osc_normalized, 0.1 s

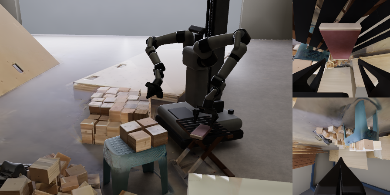R 393 124 412, 69 42 -58, -52 86 0, 0. L 190 472 351, 39 31 -87, -63 78 0, 89. Camera 972 1779 1050, -31 -89 -34, -95 33 0

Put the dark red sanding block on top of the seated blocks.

[0.000, 0.000, 0.000, 0.000, 0.000, 0.000, 1.00, -0.005, 0.004, -0.044, 0.000, 0.000, 0.000, -0.99]
